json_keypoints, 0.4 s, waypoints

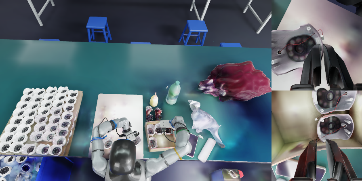R 277 -288 106, 5 9 -99, 100 -7 4, 13. L 204 -13 49, -51 -24 -83, -45 89 2, 5. Camera -148 -29 1180, 57 -1 -82, 1 -100 2
{"right": {"points": [271.3, -298.6, 225.0, 260.9, -286.7, 105.0, 293.4, -288.8, 106.4]}, "left": {"points": [265.5, 15.7, 147.9, 198.4, -1.6, 49.1, 209.4, -23.5, 48.6]}}

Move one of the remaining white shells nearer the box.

{"right": {"points": [271.2, -298.6, 225.0, 260.8, -286.5, 104.9, 293.3, -288.6, 106.3]}, "left": {"points": [265.0, 15.9, 143.1, 194.5, 5.4, 44.5, 212.2, -30.0, 43.6]}}
